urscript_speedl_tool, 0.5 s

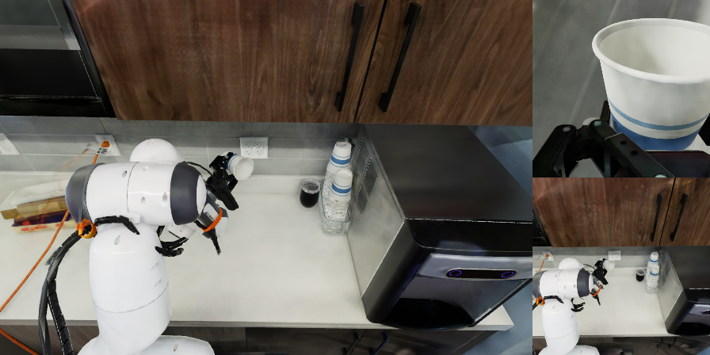R -107 697 839, 49 -20 85, 32 95 4, 74. Camera 1004, 1 68 73, 100 -2 0

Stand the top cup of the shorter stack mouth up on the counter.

speedl(in_tool([-0.086, 0.085, -0.029, -0.18, -0.20, -0.66]), a=5)
rq_move(46)
